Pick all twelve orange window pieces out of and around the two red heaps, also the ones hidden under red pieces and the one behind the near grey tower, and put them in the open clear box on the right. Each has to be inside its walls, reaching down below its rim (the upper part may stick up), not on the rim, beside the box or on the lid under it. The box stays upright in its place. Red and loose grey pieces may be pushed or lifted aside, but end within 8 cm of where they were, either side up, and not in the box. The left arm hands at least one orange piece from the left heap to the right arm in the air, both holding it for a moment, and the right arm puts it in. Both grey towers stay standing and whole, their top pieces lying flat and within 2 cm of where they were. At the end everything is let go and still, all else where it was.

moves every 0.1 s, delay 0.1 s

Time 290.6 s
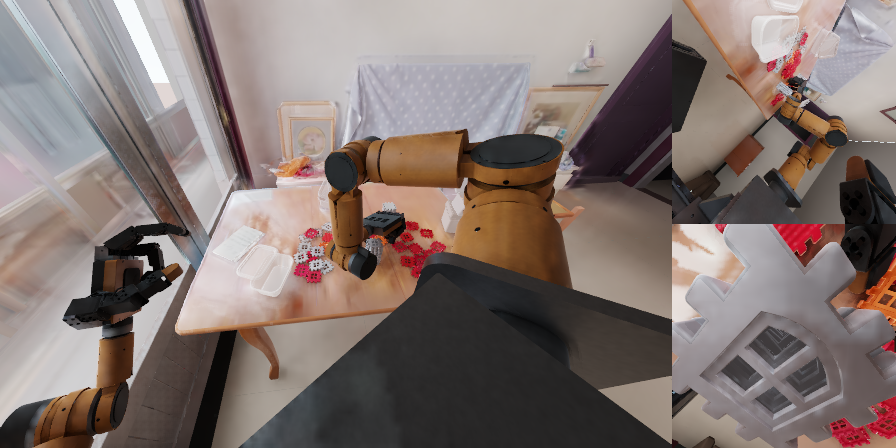C542 R546668409510599489402508482050e506562368 L415590325597498525475490596069e394634202 E462542

hold
R500498500
R500497500
R501493503
R502490507
R502488508
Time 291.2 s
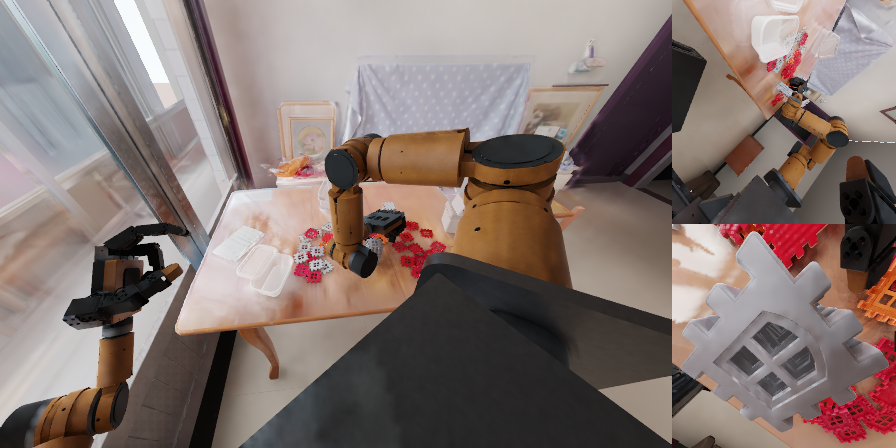C542 R546666411510599489402508482050e506560369 L415590325597498525475490596069e394634202 E462542

R503488507
R503488507
R502491506
R502491506
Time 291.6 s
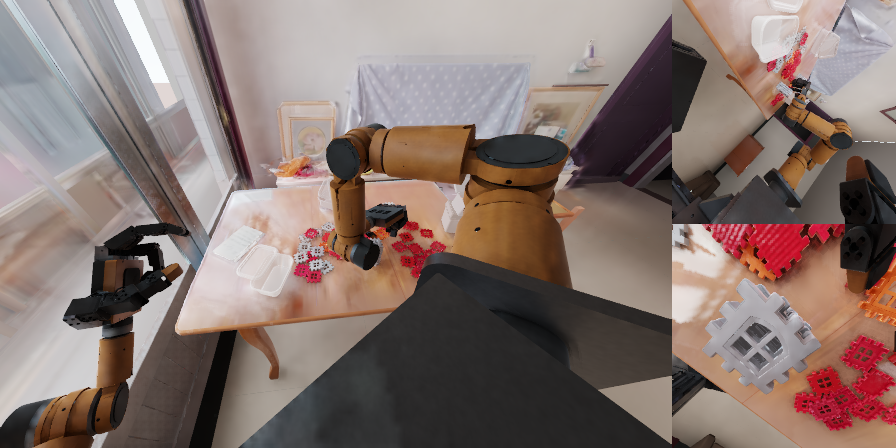C542 R547661413510599489402508482050e507555370 L415590325597498525475490596069e394634202 E462542

R502490507
R502489508
R503488508
R503488507
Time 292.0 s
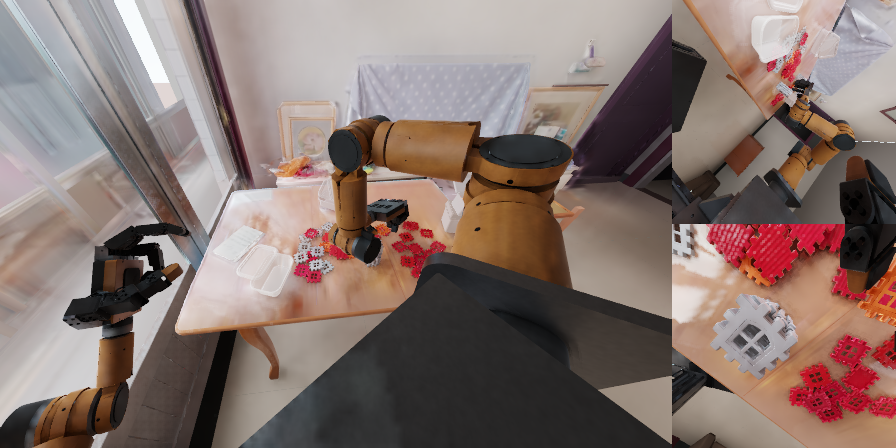C542 R548656417510599489402508482050e508550372 L415590325597498525475490596069e394634202 E462542

R502491505
R502491506
R502489507
R502488508
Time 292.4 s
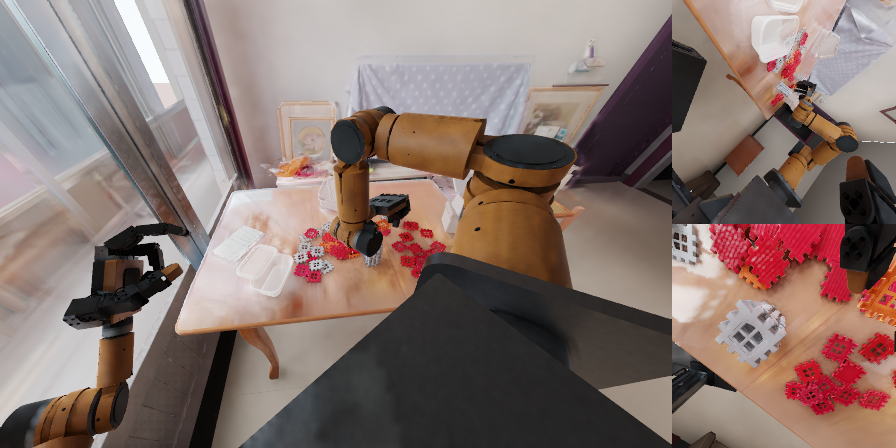C542 R549652419510599489402508482050e510546373 L415590325597498525475490596069e394634202 E462542

R502489508
R503489507
R502491505
R501490503
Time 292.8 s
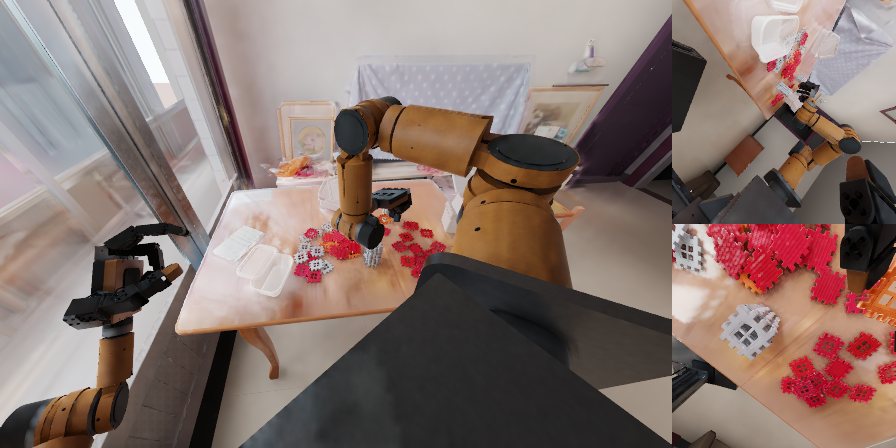C542 R550648422510599489402508482050e512541374 L415590325597498525475490596069e394634202 E462542

R500487501
R500488500
R500494500
hold
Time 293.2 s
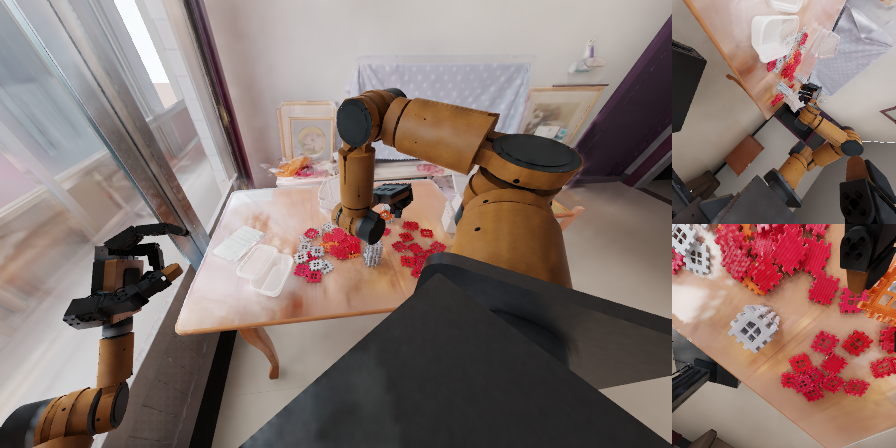C542 R550643422510599489402508482050e513538374 L415590325597498525475490596069e394634202 E462542

hold
hold
R502497504501501500500e502499502
R507488515501503500500e507492506
R514475528502506500500e516482512
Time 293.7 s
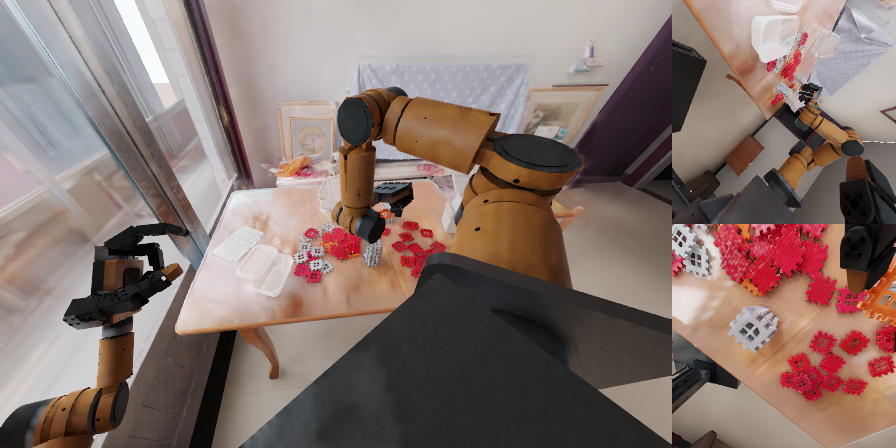C542 R552641425510599490402508484050e516535376 L415590325597498525475490596069e394634202 E462542

R522463538503510500500e525474518
R533455542502513501500e534468521
R545450542501515502500e544463523
R557450537500516503500e554463523
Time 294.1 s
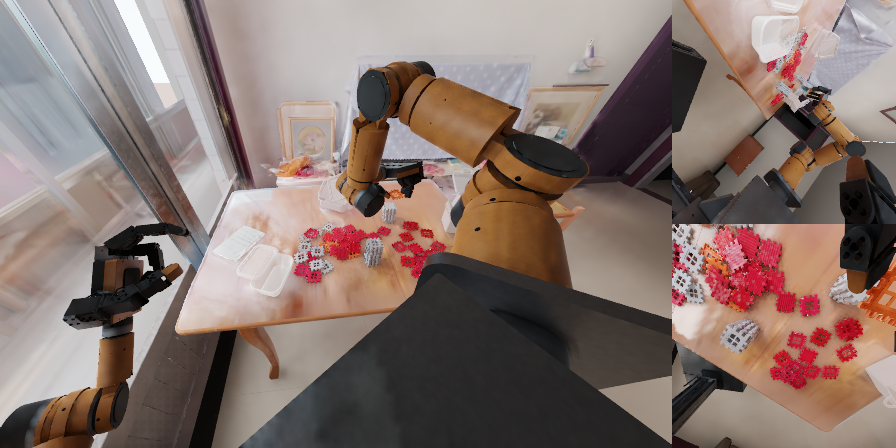C542 R566622442508599490400509502050e530523384 L415590325597498525475490596069e394634202 E462542

R567455529497518505500e562465521
R574463517494519506500e569471519
R577474505492518507500e574478516
R576488493489517509500e575486512
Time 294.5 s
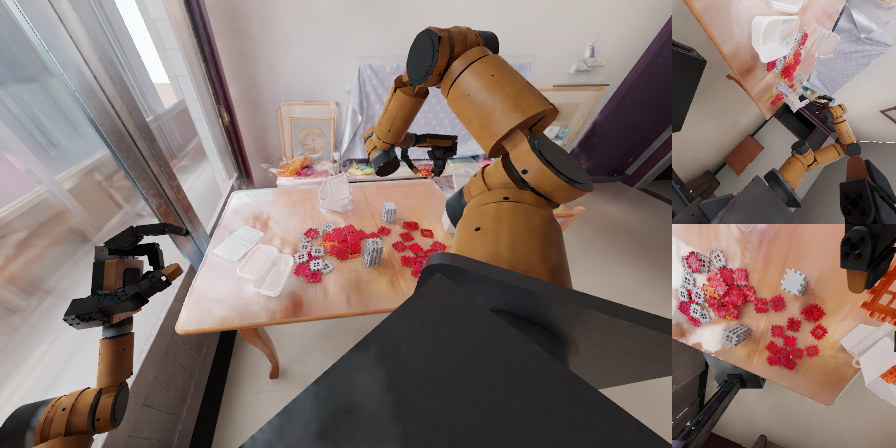C542 R598606449497598479404503527050e557512392 L415590325597498525475490596069e394634202 E462542

R571501483487515510500e573495509
R563512476486513511500e568504507
R552520473485510511500e561511505
R540523473486508510500e552515504
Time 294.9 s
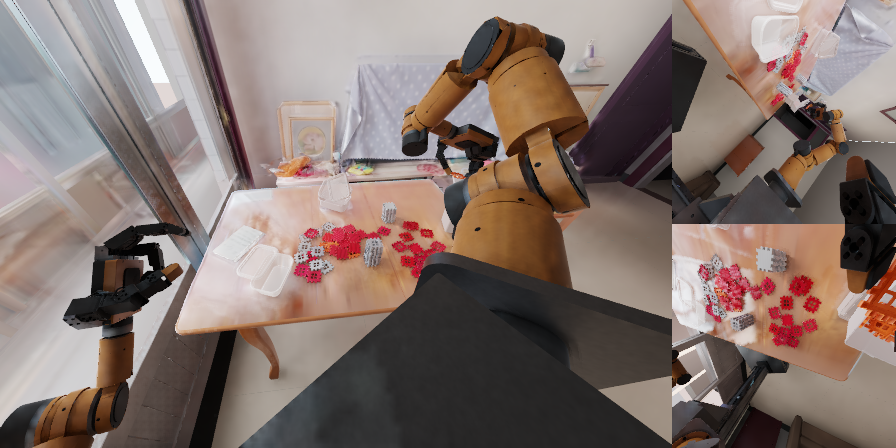C542 R625610439477589460411498545050e585511395 L415590325597498525475490596069e394634203 E462542

R529523475489506508500e540516502
R519519480492504506500e528513501
R510512488495502504500e516508500
R503505496e506503500
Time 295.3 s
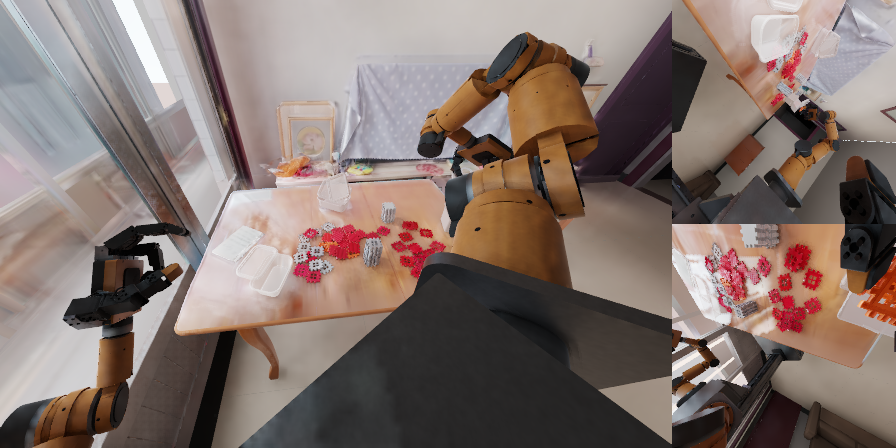C542 R634617430467580451414496551050e598516396 L415590325597498525475490596069e394634202 E462542

hold
hold
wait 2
R500506500
R501512500
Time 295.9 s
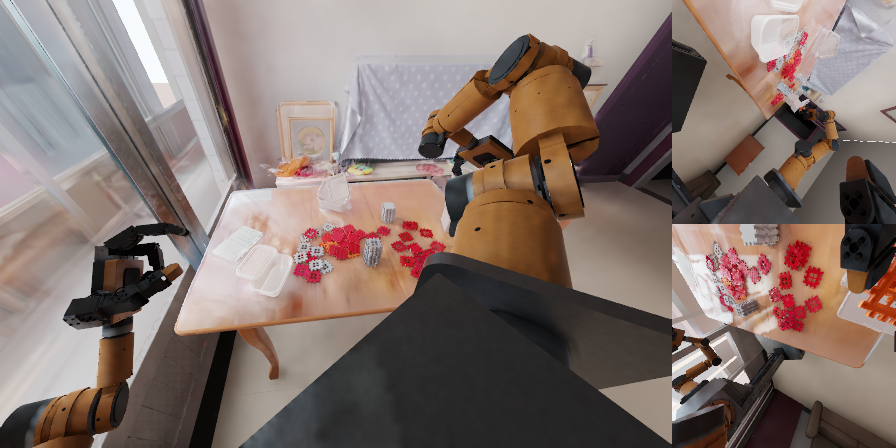C542 R634619431466580451414495551050e599517396 L415590325597498525475490596069e394634202 E462542

R501510500
R500507500
R500507500
R501505499
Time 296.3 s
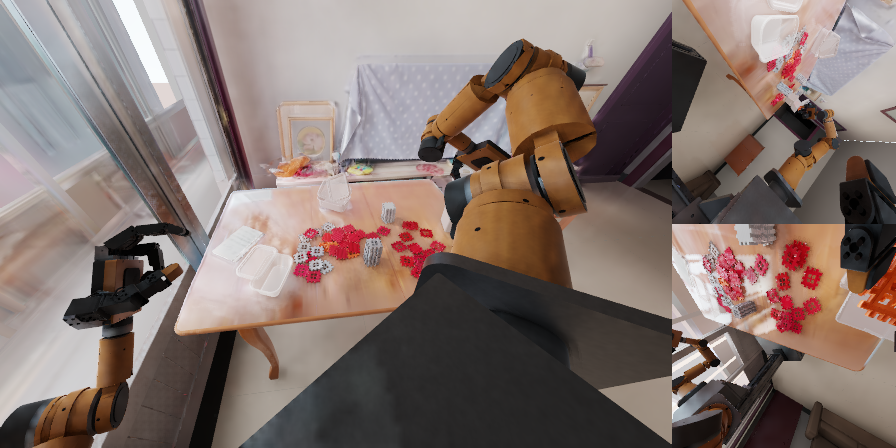C542 R634622431466580451414495551050e599518398 L415590325597498525475490596069e394634202 E462542

R501503499
R500502500500500500520
R500501500500500500520
R500500500500500500506
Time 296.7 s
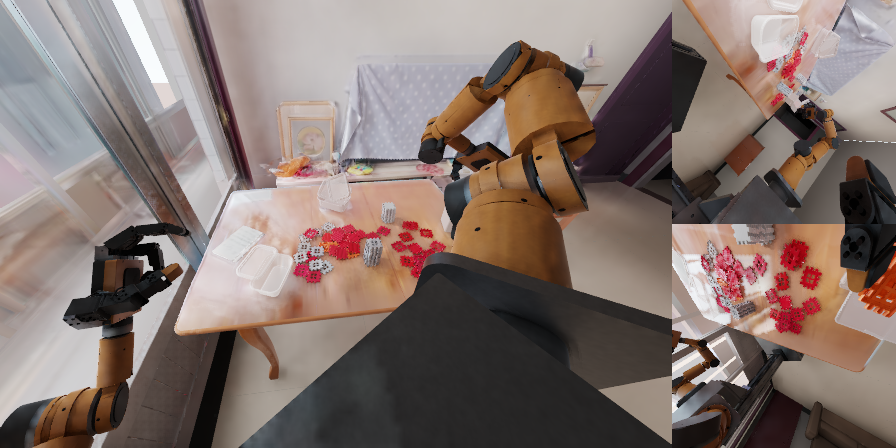C542 R634623430467580451414495551070e598519398 L415590325597498525475490596069e394634202 E462542

hold
hold
hold
hold
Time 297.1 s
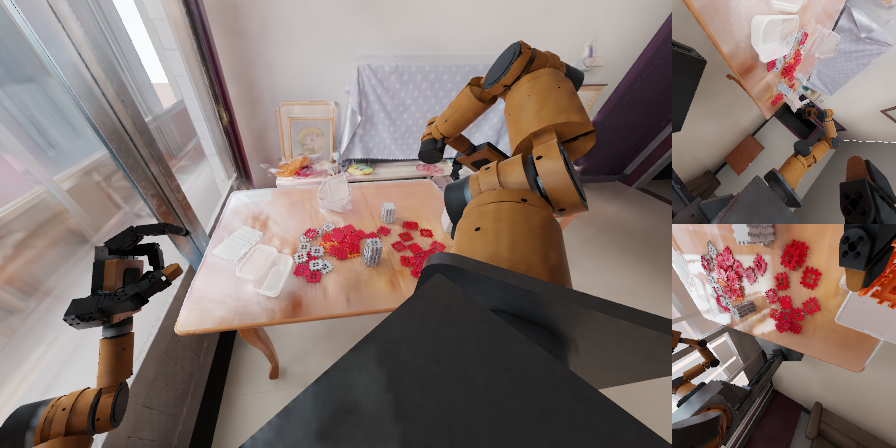C542 R634623430467580451414495551069e599519398 L415590325597498525475490596069e394634202 E462542

R500497500
R500494500
R499490501
R499487501
R500487500
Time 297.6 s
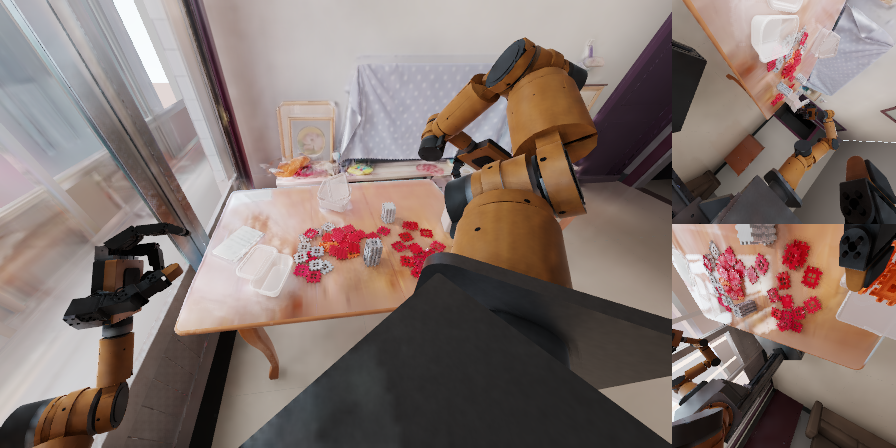C542 R634619430467580450414496551069e599517396 L415590325597498525475490596069e394634202 E462542

R500487500
R499486501
R500486501
R500486501
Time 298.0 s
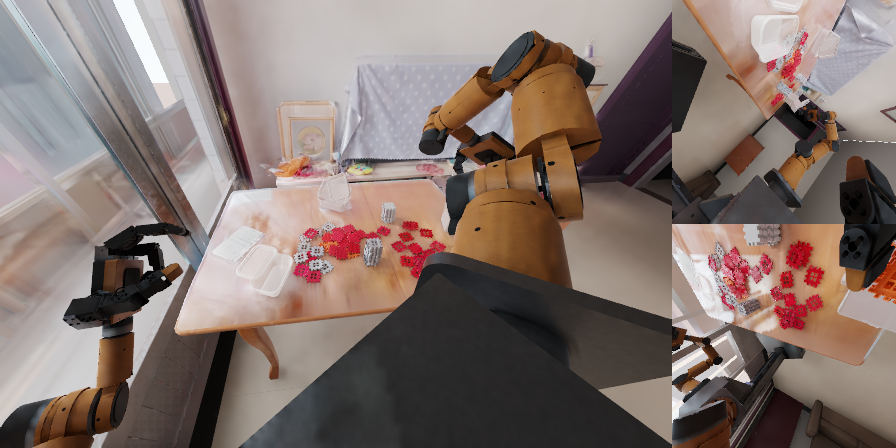C542 R634613430467580450414496551069e600514394 L415590325597498525475490596069e394634202 E462542

R500488501
R500494500
hold
hold
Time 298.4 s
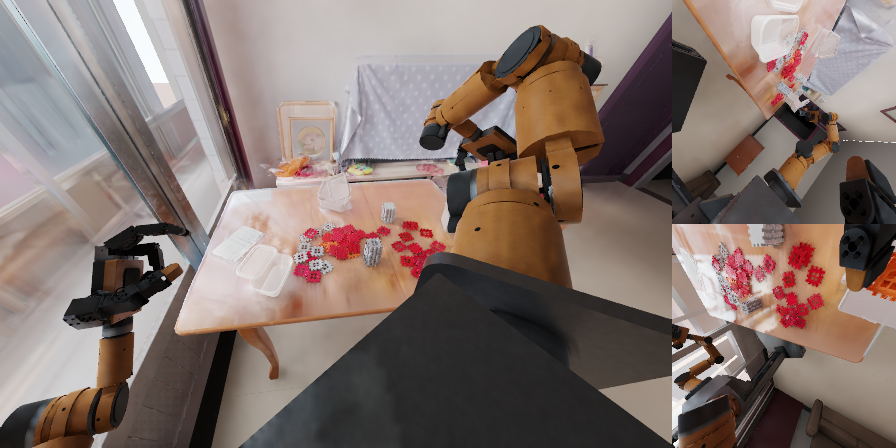C542 R634610430467580451414495551069e599512392 L415590325597498525475490596069e394634202 E462542

hold
R497497504501499500500e497498500
R488490513505497498500e488494499
R475481525509494495500e477488499
R459475533511491494500e464486499
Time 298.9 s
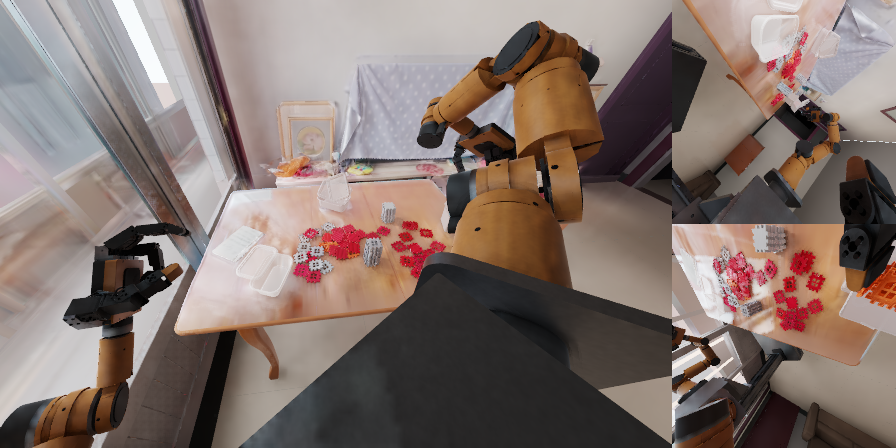C542 R629605436472585456412495546069e593510392 L415590325597498525475490596069e394634202 E462542

R442474538513488493500e453486498
R424479538514484493500e444489498
R406490532513481495500e437495497
R393504521511479496500e432503496
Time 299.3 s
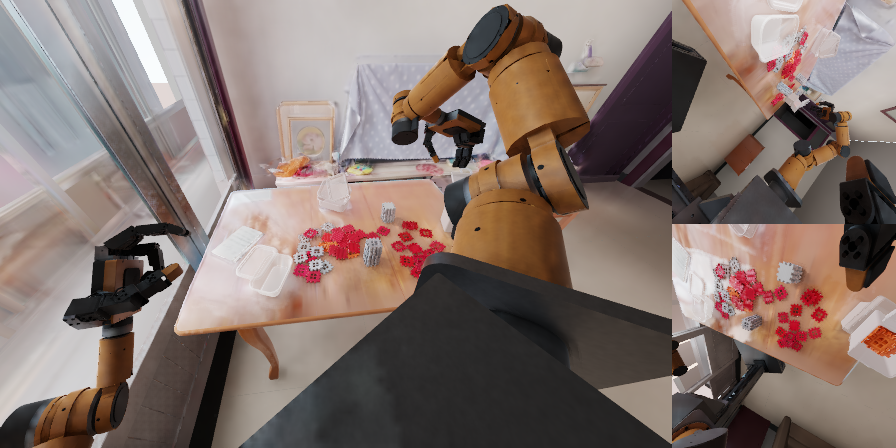C542 R596597453488595471403495524069e571507391 L415590325597498525475490596069e394634202 E462542

R385521506508478498500e430512496
R383538489504477500500e433520495
R389550472501478502500e438527494
R401558458497481504500e446531493
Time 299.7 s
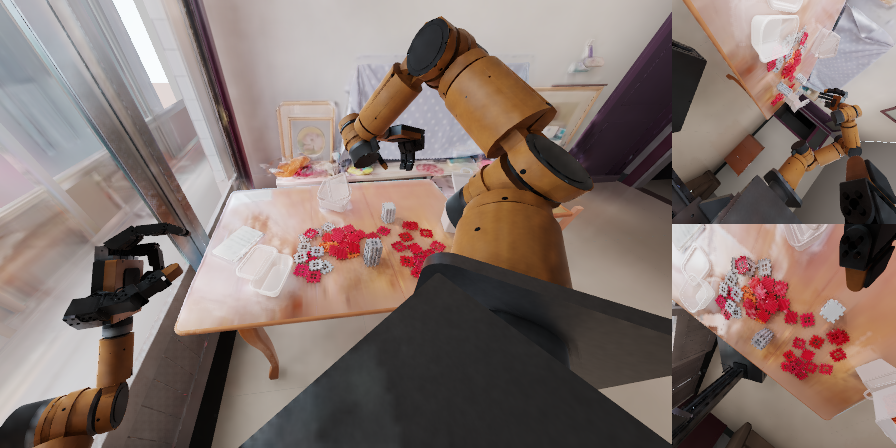C542 R546611450495597477401493491069e544513390 L415590325597498525474490596069e394634202 E462542

R418558450495484504500e454532493
R437551450495488504500e464529493
R457540458495491503500e475523494
R476524473496495502500e486514497
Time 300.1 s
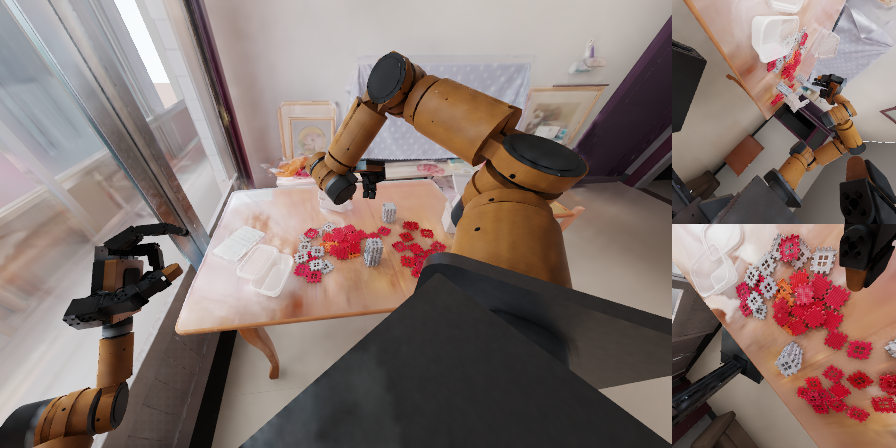C542 R518632431494595470405486473069e529524387 L415590325597498525475490596069e394634202 E462542

R492509489e495505499
R499501498
hold
hold
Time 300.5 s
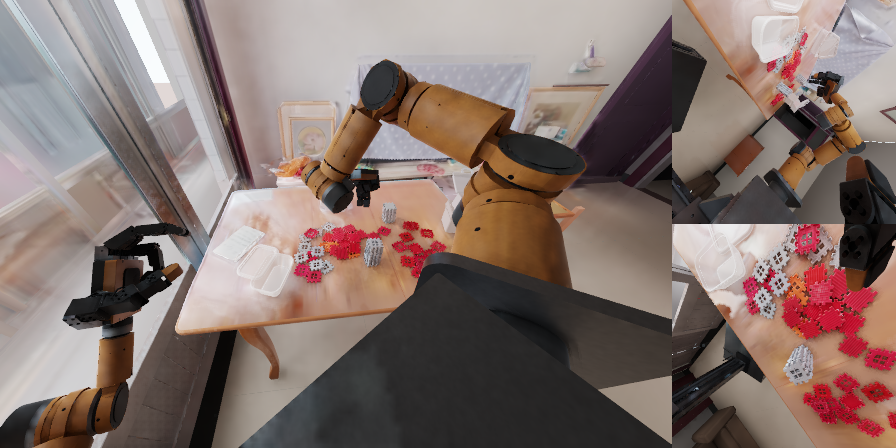C542 R516634428494595468405484472069e524528385 L415590325597498525475490596069e394634202 E462542

hold
R495504506504496499500e493506496
R479514517512487498500e477519485
R457525521519474499500e462534471
R437534510520464500500e457544460
R428540489516460501500e462548455
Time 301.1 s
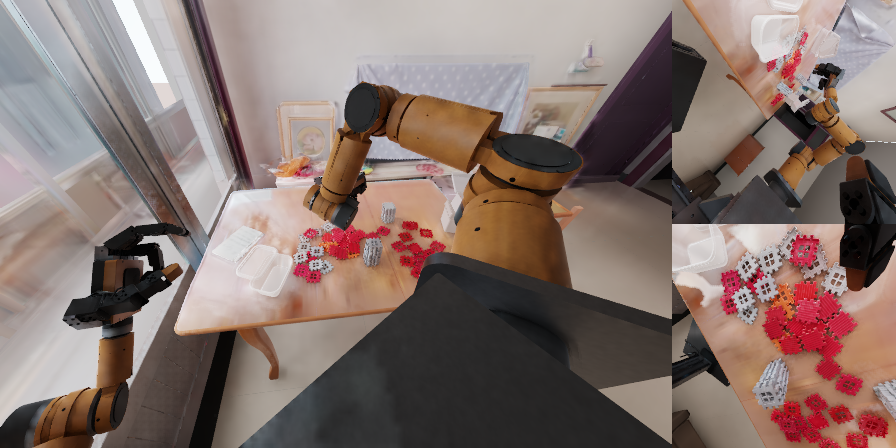C542 R497644435500600492421495438069e514538376 L415590325597498525475490596069e394634202 E462542

R435540472509464502500e472542459
R459528473503476500500e485526473
R485511487500491499500e495510489
R498502498
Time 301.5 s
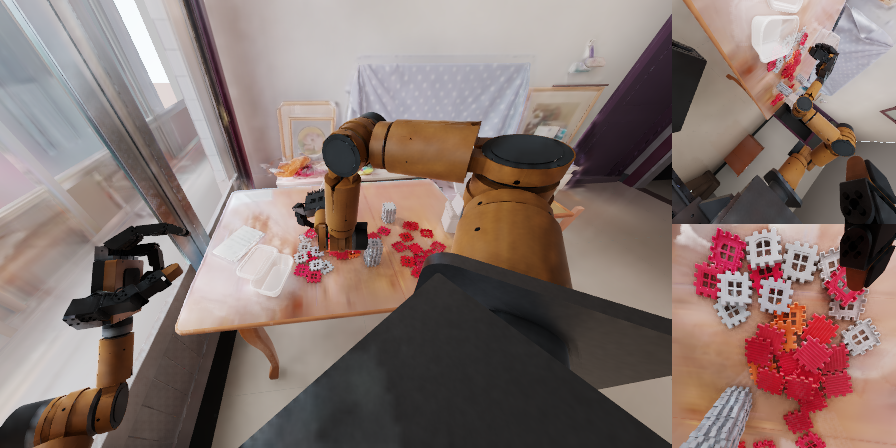C542 R479655427500600500448500415069e505551364 L415590325597498525475490596069e394634202 E462542

hold
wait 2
R508503494502500496500e498506495
R527509481506500486500e493517484
R546511467510499475500e489527473
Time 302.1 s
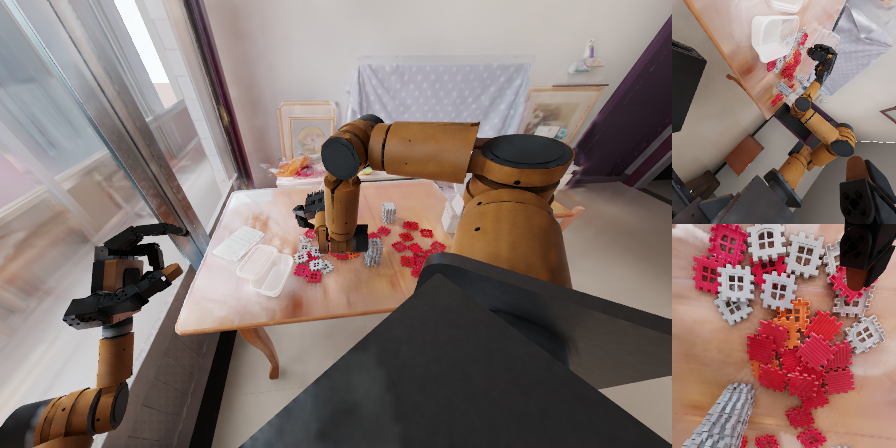C542 R485657424510599504448509415069e503554360 L415590325597498525475490596069e394634202 E462542

R555507459512499470500e490531466
R550500460511499472500e493528468
R532497472506499482500e496517478
R512500488502499493500e499506491
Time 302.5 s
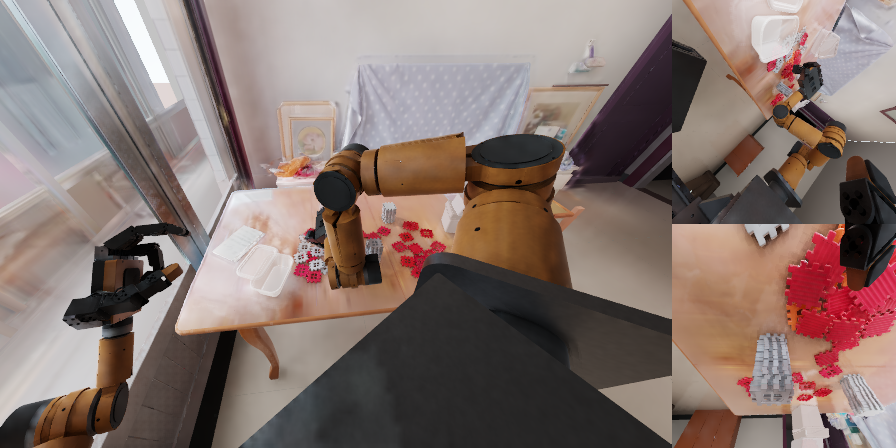C542 R504657409547587518459540418069e500564350 L415590325597498525475490596069e394634202 E462542

R502500498
hold
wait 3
R499505500
R498509501
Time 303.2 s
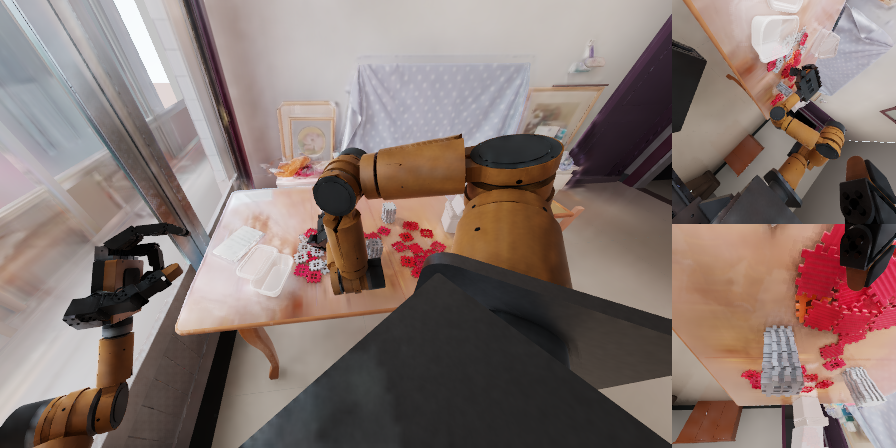C542 R505658408548586519460541418069e500566349 L415590325597498525475490596069e394634202 E462542

R499508500e503510513
R500506500e504509517
R504505495
R506503489
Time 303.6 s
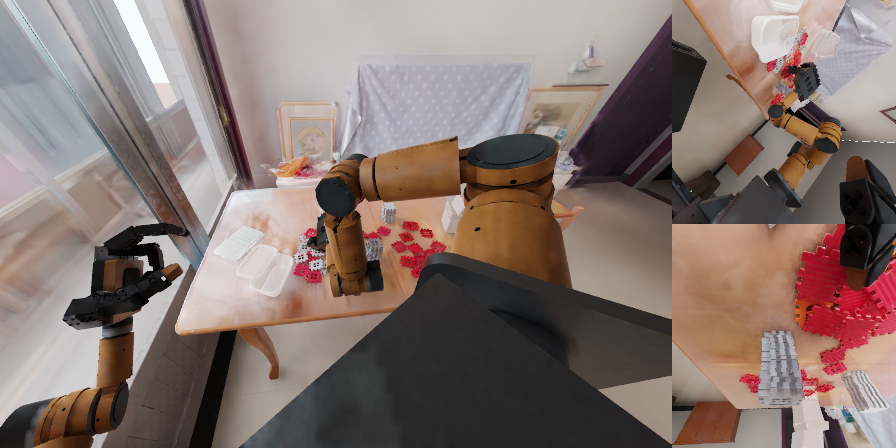C542 R505660408548586519460541418069e501569352 L415590325597498525475490596069e394634202 E462542

R504502492
R504503492e503507510
R505504489e503510511
R505504492
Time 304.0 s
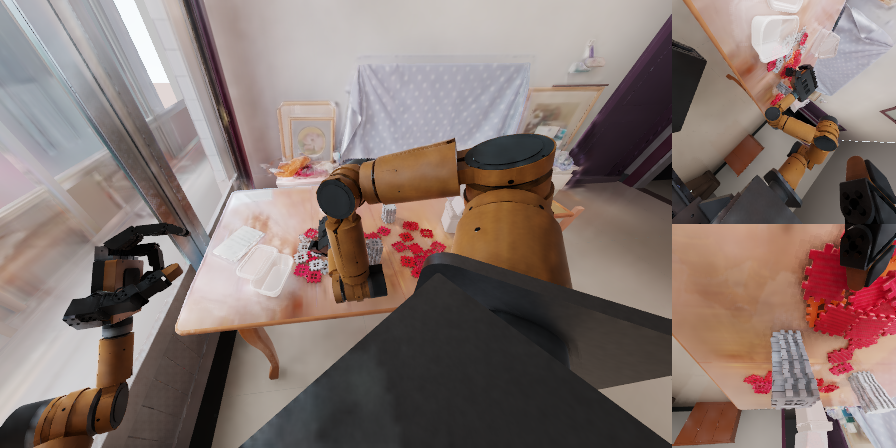C542 R507661403548586520460541418069e501572353 L415590325597498525475490596069e394634202 E462542

R504503492
R505504489
R504503492e502508506
R504503492e503508507
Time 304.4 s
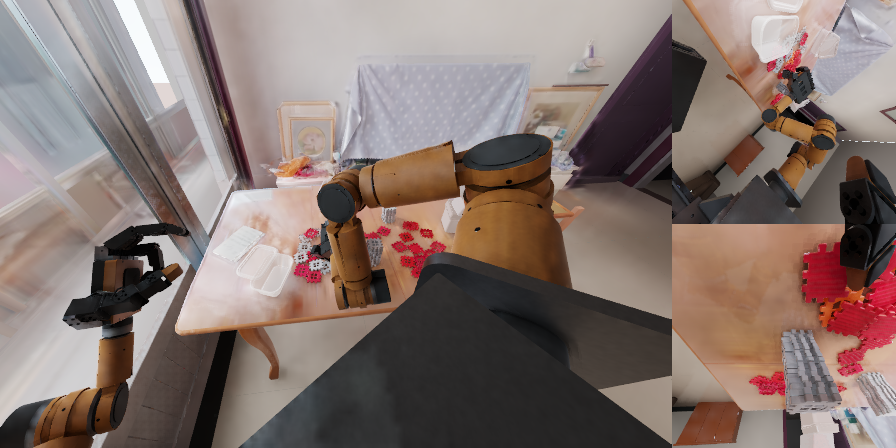C542 R508662400547586520460541418069e502574353 L415590325597498525475490596069e394634202 E462542

R507504489
R504503491
R504504492
R505505490
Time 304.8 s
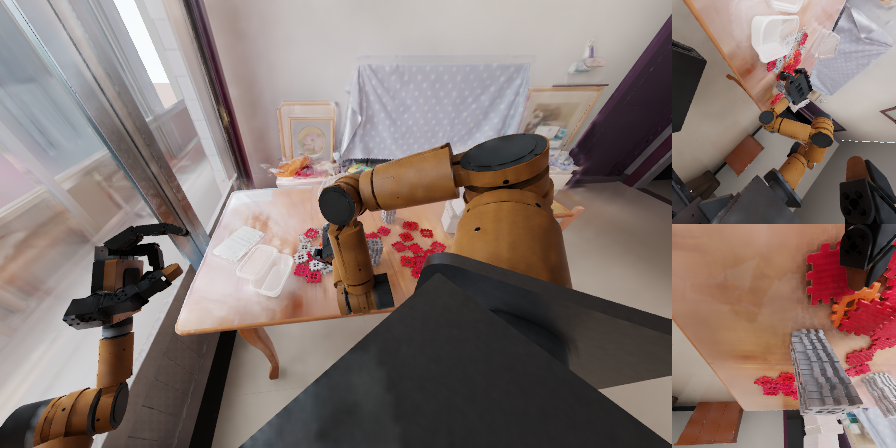C542 R510664396548586519460541418068e502577353 L415590325597498525475490596069e394634202 E462542

R504504491
R504502491
R505501488
R504501492
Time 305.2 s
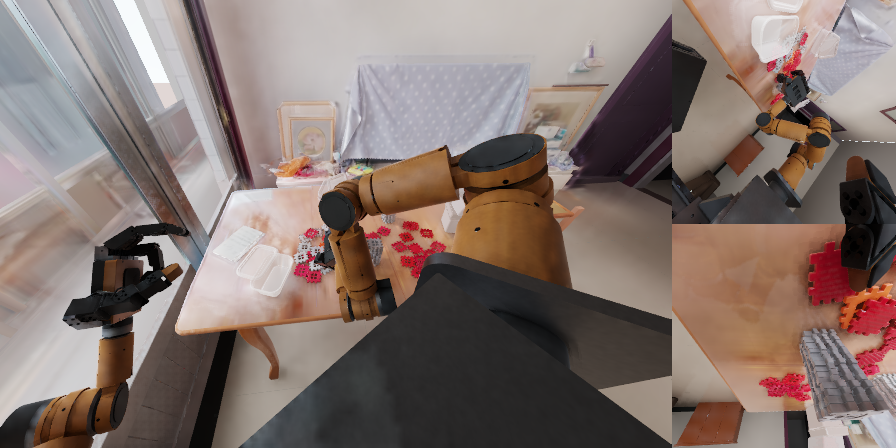C542 R512665392548586519460541418068e502579351 L415590325597498525475490596069e394634202 E462542

R501497497
R500493499
R496491502
R492491504
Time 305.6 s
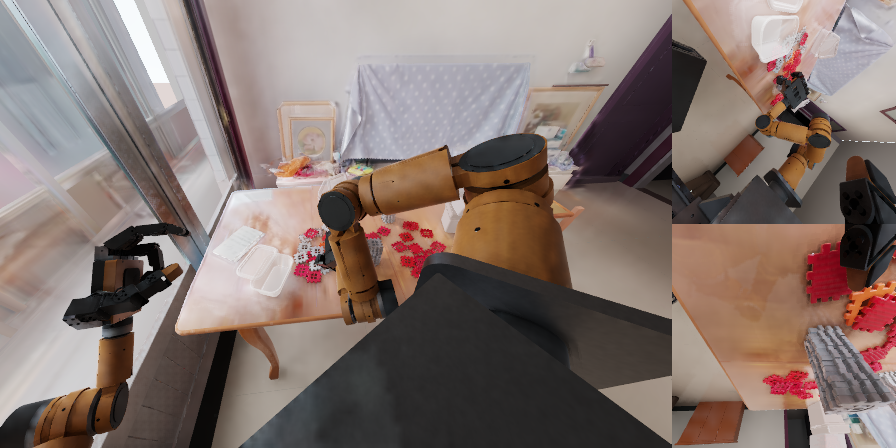C542 R512662391548586519460541418069e502577351 L415590325597498525475490596069e394634202 E462542

R491490504
R491490503
R491490504
R491490504
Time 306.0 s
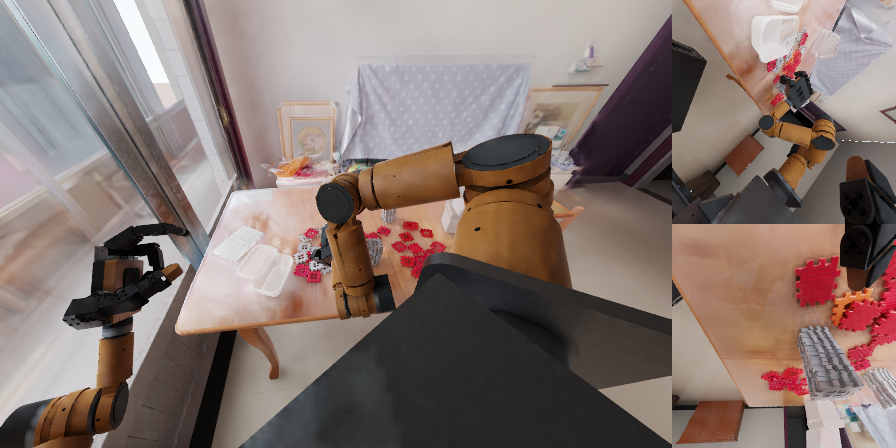C542 R508658393548586519460541418069e501572352 L415590325597498525475490596069e394634202 E462542

R491490504
R491490504
R491490504
R491490503
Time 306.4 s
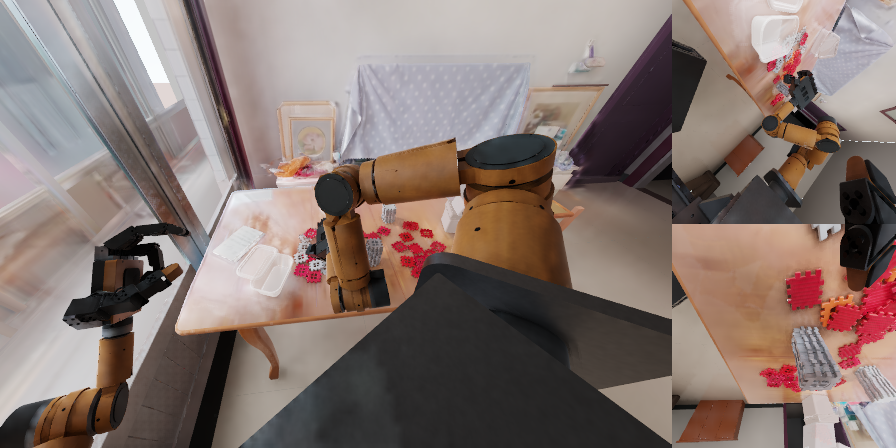C542 R504654395548586519460541418069e500568353 L415590325597498525475490596069e394634202 E462542

R491490503
R491491504
R490490504
R490490504
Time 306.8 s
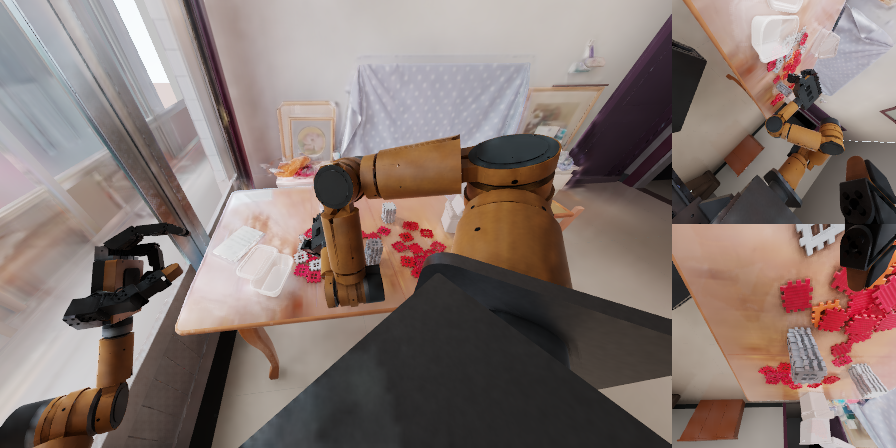C542 R500649396548586519460541418069e500563353 L415590325597498525475490596069e394634202 E462542

R491490504
R491490504
R491490504
R491490504e501493507
